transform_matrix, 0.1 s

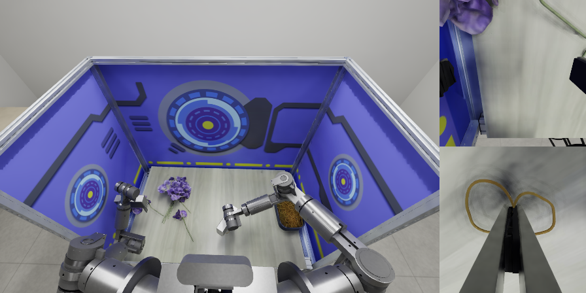R 341 -34 40, -1 0 -100, -84 54 0, 0. L 408 540 127, 0 0 -100, 1 -100 0, 96. Camera -90 -21 1312, 67 3 -75, 3 -100 -2
right matrix: -0.544 -0.839 -0.007 0.341 -0.839 0.544 -0.002 -0.034 0.006 0.005 -1.000 0.040; gripper: 0.000
left matrix: 1.000 0.014 -0.001 0.408 0.014 -1.000 0.002 0.540 -0.001 -0.002 -1.000 0.127; gripper: 0.096

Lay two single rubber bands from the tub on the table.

right matrix: -0.558 -0.830 0.001 0.342 -0.830 0.558 -0.001 -0.032 0.000 -0.001 -1.000 0.040
